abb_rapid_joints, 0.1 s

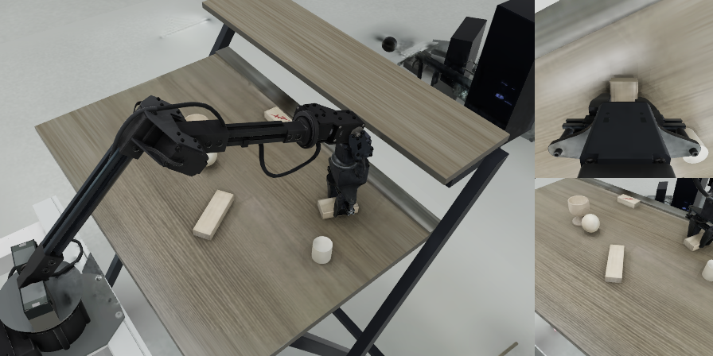R joints -8 44 -27 -1 73 13, 445 -61 18, 0 0 -100, -36 -93 0, 29. Camera 28 -466 657, 40 57 -72, 82 -57 0
MoveAbsJ [-8.2,43.6,-27.1,-0.6,72.7,13.2], vmax, fine, tool0;
g_MoveTo 28.8;

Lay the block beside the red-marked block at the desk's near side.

g_MoveTo 0.0;
